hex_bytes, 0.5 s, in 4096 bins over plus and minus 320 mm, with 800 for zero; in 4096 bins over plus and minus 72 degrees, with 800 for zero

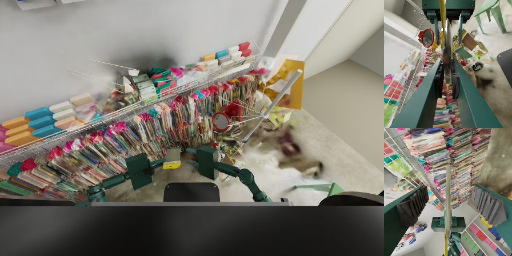R -14 689 236, -78 46 43, 10 77 -63, 65. L -148 668 198, 84 29 46, 9 76 -64, 11. Base. Camera 1590, 0 86 51, 100 0 0

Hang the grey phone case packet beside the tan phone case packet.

7287808457FC7FD80C99489F7898837FD7F2800FFF800800800
